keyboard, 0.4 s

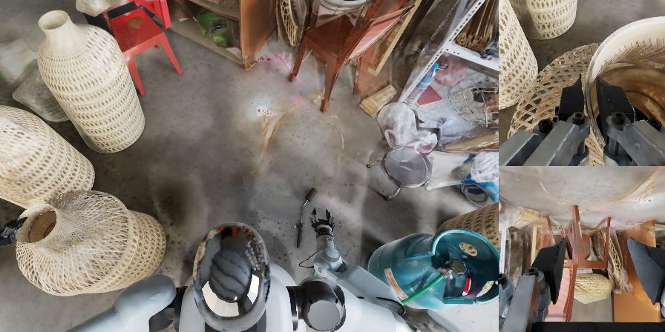R 334 1170 356, 14 53 83, -99 0 17, 50. L -748 897 239, 7 64 76, 100 0 -9, 11. Camera 1554, 1 90 44, 100 -1 0

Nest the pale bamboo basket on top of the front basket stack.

L> f2 x11
